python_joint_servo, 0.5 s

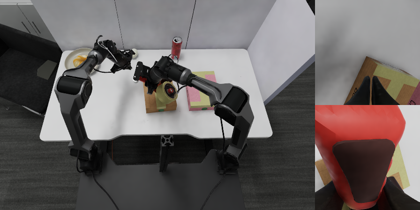R joints 53 107 -93 -9 55 -24, 308 46 205, 33 27 -90, 93 -23 28, 31. L joints -15 111 -87 -19 51 -38, 437 153 149, 26 -33 -91, 52 -74 42, 0. Camera -187 14 934, 46 -1 -89, 0 -100 1
right.servo_j([0.931, 1.875, -1.630, -0.150, 0.962, -0.420])
right.gripper.move(0.031)
left.servo_j([-0.258, 1.932, -1.524, -0.327, 0.890, -0.657])
left.gripper.move(0.000)

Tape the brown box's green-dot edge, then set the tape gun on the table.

right.servo_j([0.870, 1.736, -1.450, 0.040, 0.740, -0.191])
right.gripper.move(0.000)
